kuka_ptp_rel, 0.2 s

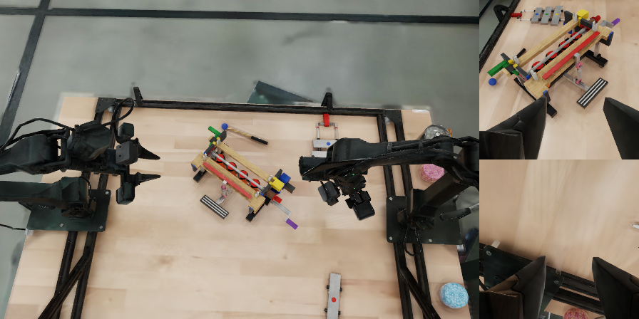R joints -10 91 60 -80 4 -30, 45 -288 111, -1 -35 -94, 94 32 -13, 33. L joints 14 36 41 -42 1 7, 47 229 244, 16 -79 -59, -99 -14 -8, 42. Camera -305 29 1070, 42 0 -91, 3 -100 2

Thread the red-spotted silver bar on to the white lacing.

R: PTP_REL {A1 10.73, A2 -1.63, A3 -0.41, A4 -1.26, A5 -1.37, A6 0.24}
R: GRIP(31.4)
L: GRIP(42.2)
